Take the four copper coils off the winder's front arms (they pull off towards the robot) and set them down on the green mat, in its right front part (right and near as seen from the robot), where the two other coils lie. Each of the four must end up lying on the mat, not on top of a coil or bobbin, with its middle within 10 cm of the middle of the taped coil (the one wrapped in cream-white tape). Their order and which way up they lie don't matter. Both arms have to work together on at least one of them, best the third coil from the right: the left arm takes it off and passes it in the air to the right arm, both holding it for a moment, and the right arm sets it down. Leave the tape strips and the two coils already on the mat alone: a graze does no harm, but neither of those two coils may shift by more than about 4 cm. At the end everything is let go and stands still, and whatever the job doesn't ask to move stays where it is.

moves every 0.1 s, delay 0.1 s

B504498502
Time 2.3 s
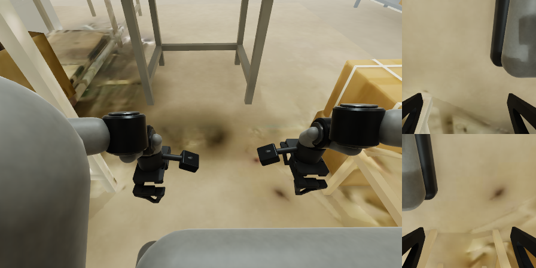C546 R562617317500600498501502600089e617530266 L473619314501600495500495400089e417530265

R500502498 L501501498 B509495501
R500502498 L502501498 B513493500
R500501498 L501501498 B516491500
R501501498 L501501499 B517490500
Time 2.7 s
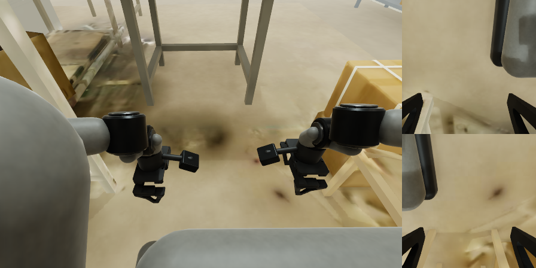C546 R558613319500600498501502600089e614526268 L470615316501600495500495400089e414526267

L501501499 B517490500
L501501498 B517490500
R499501499 L501501498 B516490500
L501501499 B516490500
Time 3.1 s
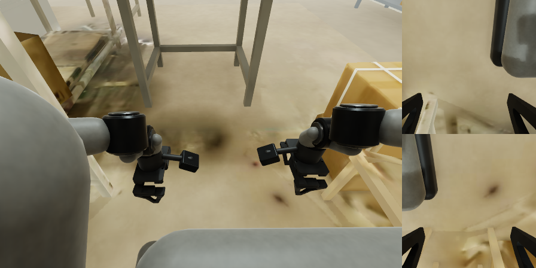C546 R557613323500600498501502600089e612526271 L468616320501600495499495400089e412526272

B516490500
L501501498 B517490500
L501501498 B517489501
B517489500
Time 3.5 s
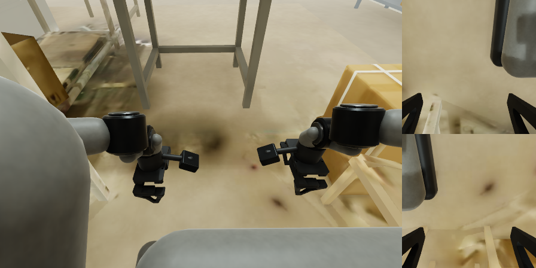C545 R560618323500600498500502600089e616530272 L472620319501600495500495400089e416530270

B517489500
B517490500
B517490500
B517490500
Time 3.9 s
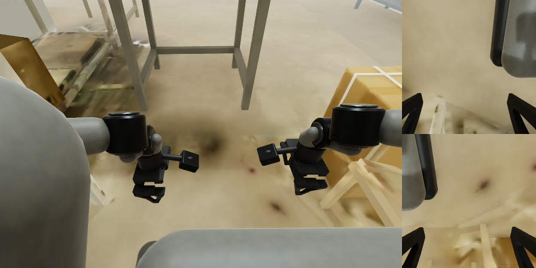C546 R559615320500600498501502600089e614528269 L470617317501600495499495400089e414528268

B517490500
B517490500
B517490500
B516490500
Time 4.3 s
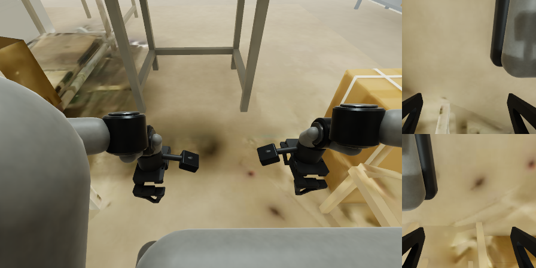C546 R559618321500600498500502600089e615531270 L470620317501600495500495400089e414531268

B516490500
B516490500
B517490500
B517490500
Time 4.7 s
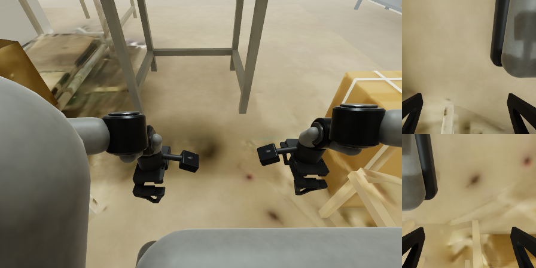C546 R560616324500600498500502600089e616529273 L472618319501600495500495400089e416529270

B517490500
B517490500
B517490500
B517489500
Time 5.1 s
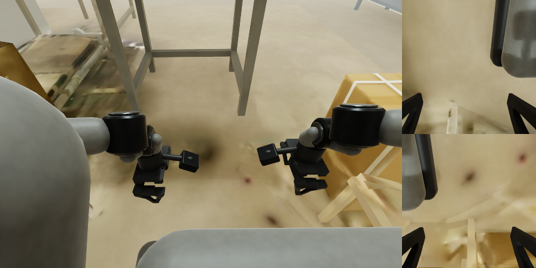C546 R560616319500600498501502600089e615529268 L471618316501600495500495400089e415529267

B517489500
B517489500
B517490500
B516490500
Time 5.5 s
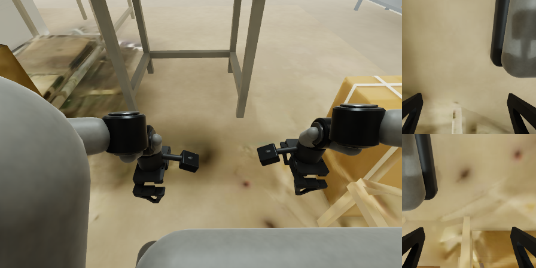C545 R563616325500600498500502600089e619529274 L475618321501600495501495400089e419529271

B516490500
B516490500
B517490500
B517490500
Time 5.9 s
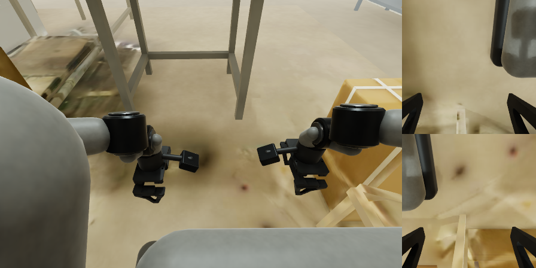C546 R559615318500600498502502600089e614527267 L470617316501600495498495400089e414527268

B517490500
B517490500
B517490500
B517490500
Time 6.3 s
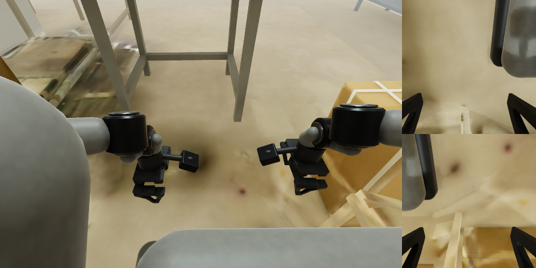C545 R558616321500600498500502600089e613529271 L469618317501600495500495400089e413529268

B517490500
B517490500
B517490500
B516489500
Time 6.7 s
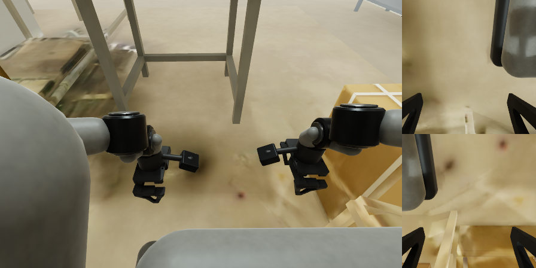C545 R557617325500600498499502600089e613529274 L468619320502600495501495400089e413529270

B516489500
B516489500
B517490500
B517490500
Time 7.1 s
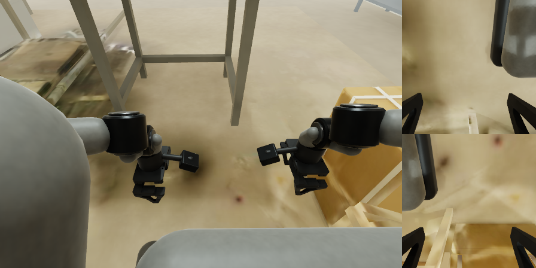C546 R559617320500600498499502600089e615529270 L471619316501600495501495400089e415529266

B517490500
B517490500
B517490500
B517490500
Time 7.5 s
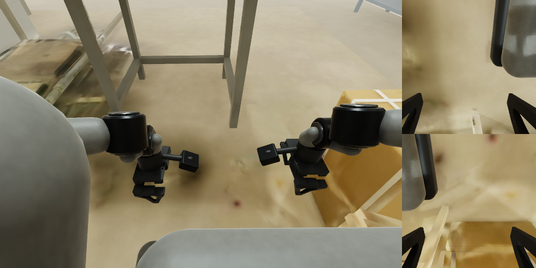C545 R561616320500600498501502600089e616529268 L472619316501600495500495400089e416529267

B512492500
B508495500
B504497500
hold
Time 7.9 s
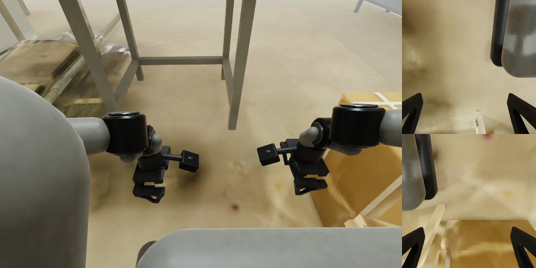C546 R561618322500600498500502600089e616530271 L472620317501600495500495400089e416530268

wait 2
R498482505502496499500 L500479511
R495463511504491499500 L500457522
R493451516505489498500 L500443533
R497451517506490497500 L500445530
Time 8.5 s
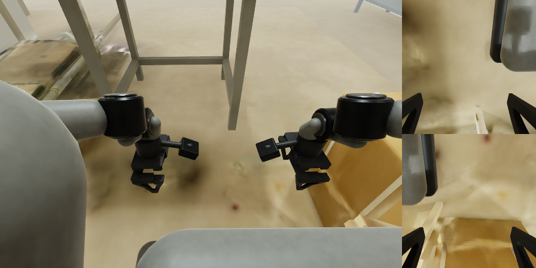C546 R556610322501600499492501600089e613525269 L469609321501600493501493400089e415526268

R496453515506489498500e492466489 L500448526e510471501
R496453514505489498500e491466487 L502447527e511472503
R497451516505490498500 L502444529
R495451516506490498500 L504446528
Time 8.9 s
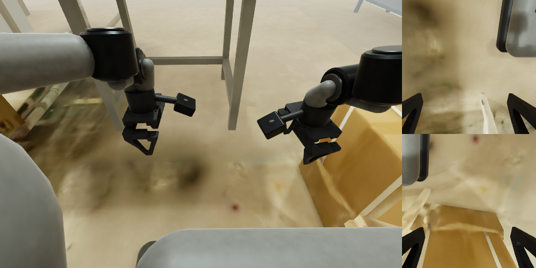C546 R554591328503600506476494597089e611513264 L468588333501600494502494400089e418516268

R496453514505491498500 L502446526
R497455513504491498500 L503446525
R496454513504490498500e491479490 L502445523e517476505
R496455512504490498500e490479491 L502445522e519474504
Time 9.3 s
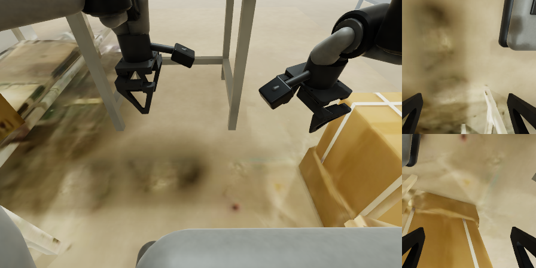C546 R552572334503599514462489592089e610507261 L468567343502600493502493400089e422509271

R493452513505490497500 L503442519
R489452512505489498500 L505444516
R489454512505489498500 L505442514
R490455511504490498500 L505438512
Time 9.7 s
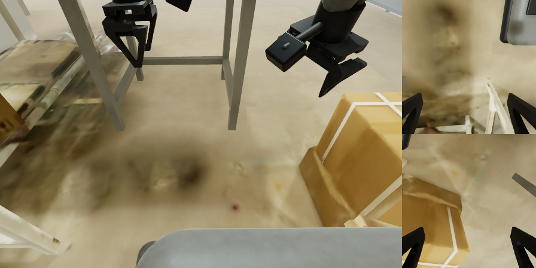C546 R549553339504598521448484584089e607501259 L468545351503600493503493400089e433498272

R487456510504489498500 L507434511503502501500
R487455510504489499500e489487504 L508433509503502501500
R487456509504489499466e488478504 L510435505505502502500
R491472505503494498466 L512445506505503503500e556469496
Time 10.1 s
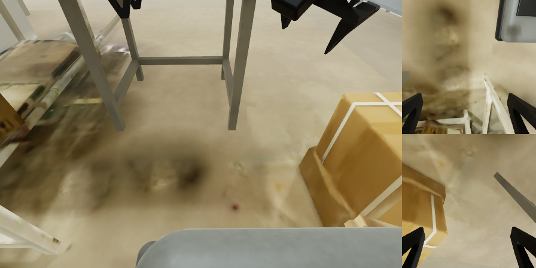C546 R545534344502596528436480574082e604497261 L466526354504600491504491400089e456481267

R489471505502494498480 L513443504506503502500e537468496
R493479504501495499500 L509465501499503500500
R491468507503493499500 L504460500502502501500
R494476505502495499500 L503470500498501500500
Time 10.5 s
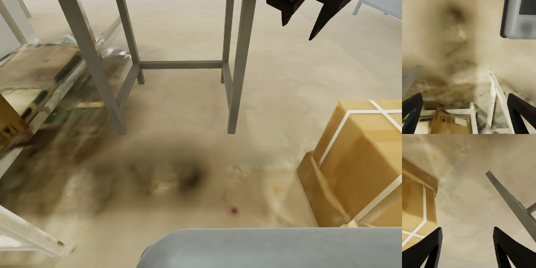C546 R541534343502595530431480569053e600497260 L468518354502600497501497400089e470480265

R491469506503494499500e494465502 L500461499502500500500
R493477504502495500500e495466500 L501469500500501500500
R495484502 L501479500497501500500
R491474503502495499500 L502469499500501500500
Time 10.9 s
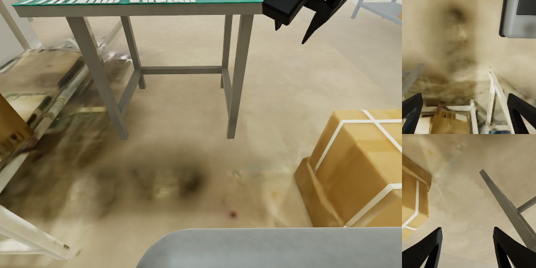C546 R542536348501595533426479564053e603495263 L472515356502600498501498400089e474479267

R494477503502496499500 L501472500497501500500
R490467506503494499500 L500462499502501500500
R493476504502495499500 L501470499500501500500
R495488502 L501481500497501500500
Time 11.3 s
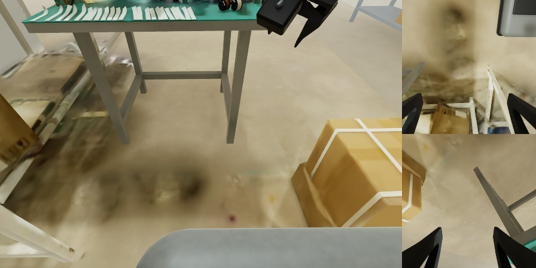C546 R540535349500593536422478558053e603494265 L472514356502600497501497400089e475477268

R492477505502495500500 L501469500500501500500
R493481503501496500500 L501472500498501500500
R489468506503494499500e496467506 L501461499501501500500
R492476504502495499500e497468504 L500469500497501500500
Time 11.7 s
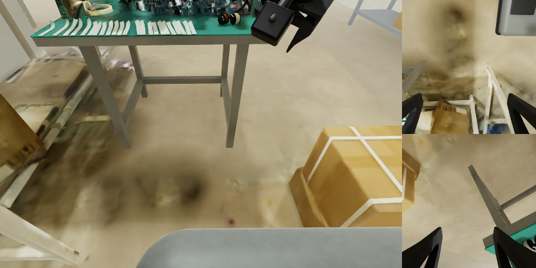C546 R534543351499593538418478552053e601499268 L469519356502600497502497400089e472481267

R487469505503493499500 L500459499502500500500
R492476503502495499500 L501469499499501500500
R494485502 L501479500496501500500
R492475504502495500500 L501469499499501500500
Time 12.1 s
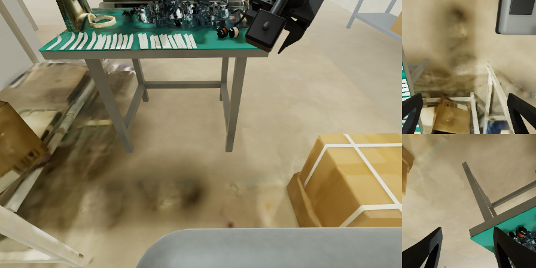C545 R537541351497591541414477546053e605495268 L475514355502600498501498400089e478478266

R493481502501496500500 L501472500497501500500
R487469505503493499500 L500462499501501500500
R491476504502495499500 L500470499499501500500
R494488501 L501481500496500500500
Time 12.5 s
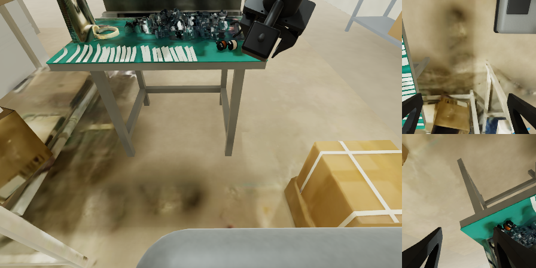C546 R532545354496590543411477539053e603498272 L473516357502600498501498400089e477480268

R491476504502496500500 L501468499499500500500
R492480502501496500500 L501472500497501500500e496468501
R486468505503493500500 L500462499501501500500
R491475504502495499500 L500469499497500500500
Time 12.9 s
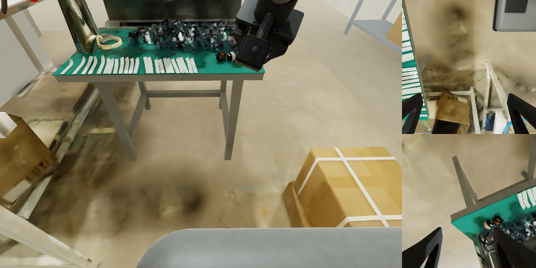C545 R527544354495590544409477536053e598494272 L472511356501600498498498400089e473475267

R486470504502493499500 L498461499502500500500
R490477503502495500500 L500469499499500500500
R495487502 L501479500496500499500
R492477504501496499500 L501468499500501500500
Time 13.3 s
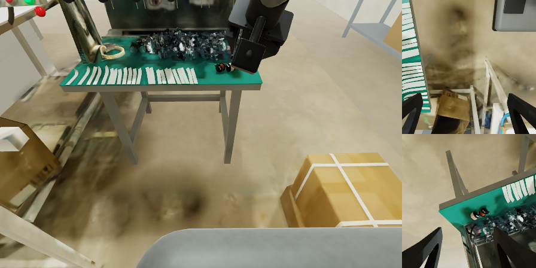C546 R520549361491588547406477526053e596499281 L468515360502600498501498400089e472479271

R492481502500496499500 L500471500497501500500
R486467505503493499500 L500462499501501500500
R491475503503495500500 L501470499499501500500
R494487501 L500481500496500500500
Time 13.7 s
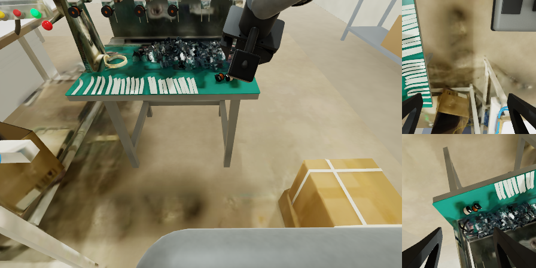C546 R520549358490587548405478520053e597498279 L470513356502600498501498400089e474476267

R491478503501496500500 L500469499499500500500
R492481502500496499500 L501472500497501500500e496468501
R486467505503493499500 L501462499501501500500
R490475503502495500500 L501469499497500499500
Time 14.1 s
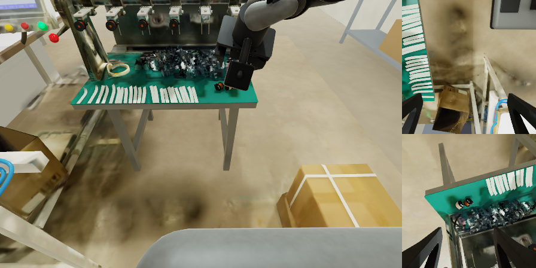C546 R517555358489587549403479515053e596502281 L471515356501600498499498400089e473478267

R487468505503493500500 L498461499501499500500
R491477504502495500500 L499469499499500500500
R494488501 L501479500496501500500
R490477503501496500500 L500468499499500500500
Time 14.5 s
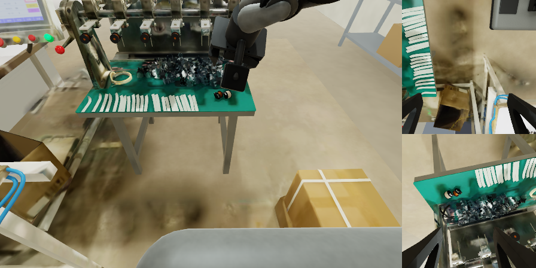C546 R514556358486585551403479507053e595503281 L471514354502600498501498400089e474478264

R490480500501495499500 L500471500497501500500
R493485501501497500500 L500484499496501500500
R499493501e502495503 L501492499497501500500
R499500498e502503502 L501497500e497497500
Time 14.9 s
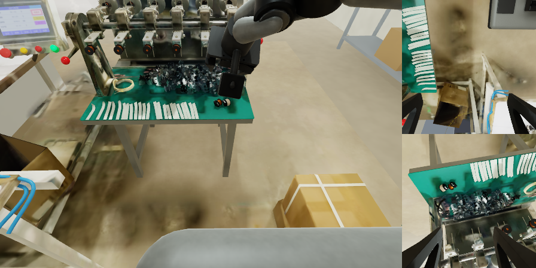C546 R513561361484584552402480503053e596506286 L472516356502600497501497400089e475479267

R499501498 Le497504499
L500503499
L498502499
L498502499e500505499
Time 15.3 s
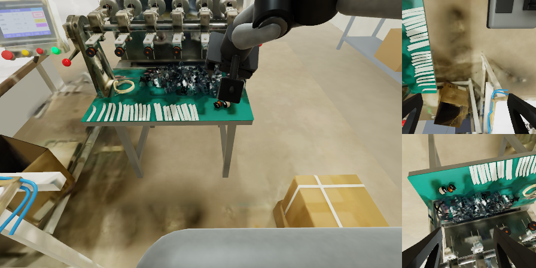C546 R513564361483585551402479503053e596509287 L473518356501600496500496400089e475480268

L499502499
L500501500
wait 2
B505501500
B510504500
B514506500
B516508500
B517509500
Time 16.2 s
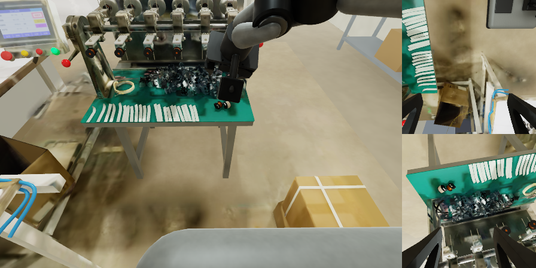C546 R513563361483584551402479503053e596508287 L472518356501600496500496400089e475480268

B517509500
B517509500
B517509500
B517510500
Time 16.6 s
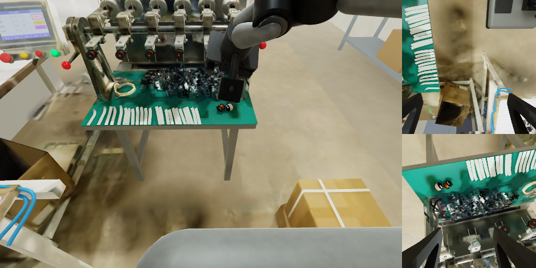C546 R508562359483584551402479501053e593507287 L468516354502600495501495400089e472478265

B517510500
B517510500
B517510500
B517510500
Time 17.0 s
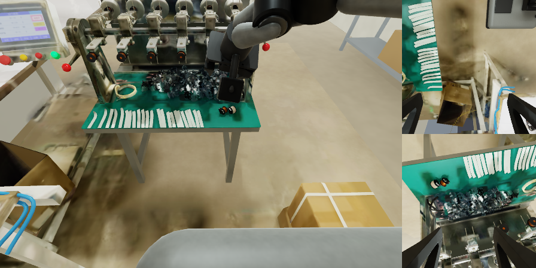C546 R512562360484584551402479503053e595508286 L472517355501600495499495400089e474479267

B517509500
B517509500
B517509500
B517510500
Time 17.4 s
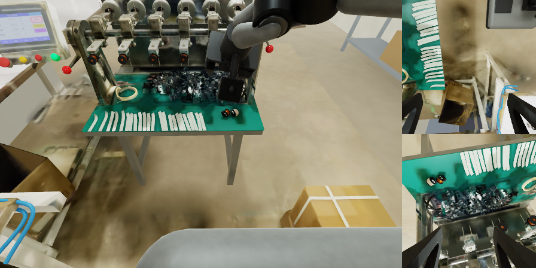C545 R508565360484584551402479503053e591510286 L467520356501600495499495400089e469481268

B517510500
B517510500
B517510500
B517510500
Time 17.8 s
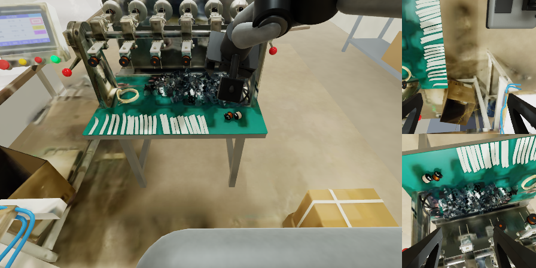C546 R513561359484584551402479504053e595506285 L472516355501600495499495400089e474477267

B517509500
B517509500
B517509500
B517510500
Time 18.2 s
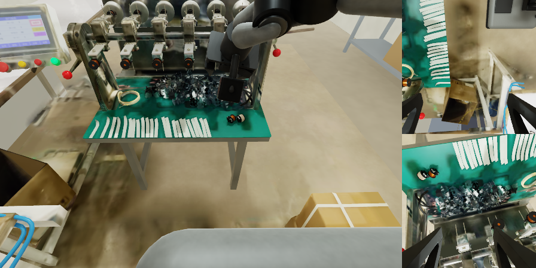C546 R511558365484584551402479503053e594503291 L470513360501600495499495400089e472474272

B517510500
B517510500
B517510500
B517509500
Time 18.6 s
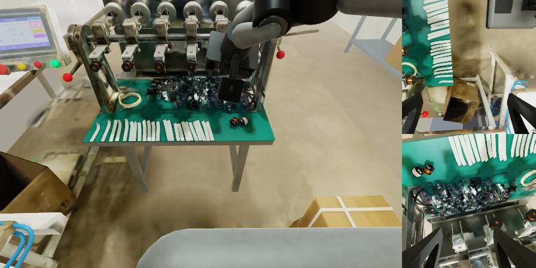C546 R507561357483584551402479503053e591506284 L467516352502600495500495400089e470477264

B517509500
B517509500
B517510500
B517510500
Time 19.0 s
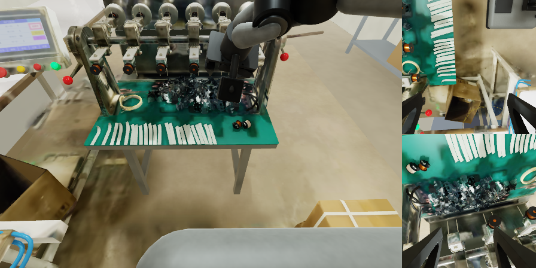C546 R513562362485584551402479505053e594507286 L472517358501600495497495400089e473478269

B517510500
B517510500
B516510500
B516510500
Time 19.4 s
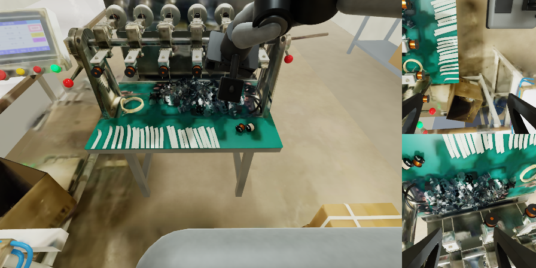C546 R511563364484584551402479503053e594508290 L471518359501600495499495400089e473479271

B517509500
B517509500
B517509500
B517510500
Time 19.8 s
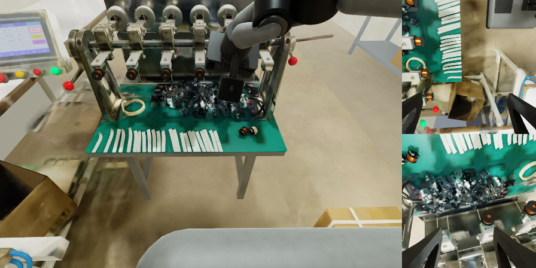C546 R511563361483584551402479502053e595508288 L471517356502600495500495400089e473479268

B517510500
B517510500
B517510500
B517509500
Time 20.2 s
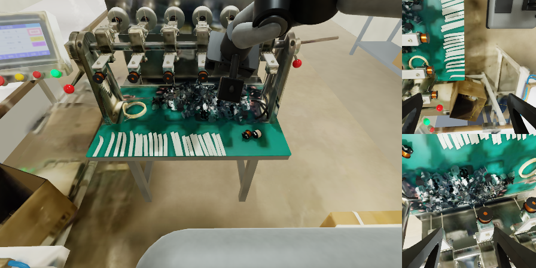C545 R513561361484584551402479503053e596506286 L472516356501600495499495400089e474477268

B517509500
B517509500
B517510500
B517510500
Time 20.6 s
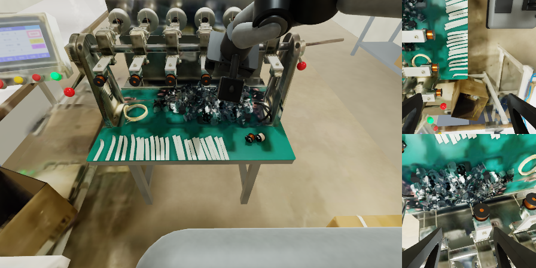C546 R512561360484584551402479503053e595507286 L471516356501600495499495400089e473478267

B517510500
B517510500
B512507500
B508505500
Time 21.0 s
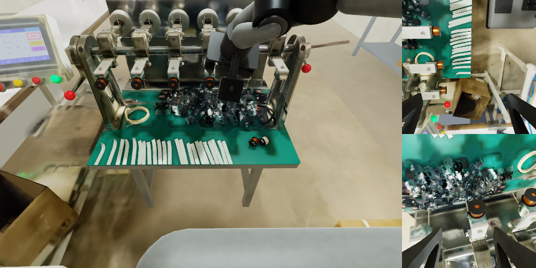C546 R510561364483584551402479502053e594507290 L470516359502600495500495400089e473478270

hold
hold
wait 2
R498505504
R496509508500499500500
